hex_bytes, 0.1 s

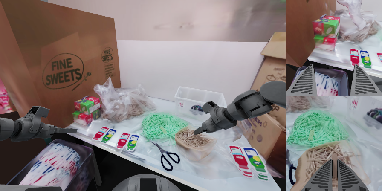R 314 486 509, -19 86 47, 93 1 36, 13. L -436 458 501, 13 67 73, 99 0 -17, 118. Base. Camera 587, 0 44 90, 100 0 0

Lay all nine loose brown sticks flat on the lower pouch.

8197FA7BB8077F87FAE467F47FF802800800800004800800800
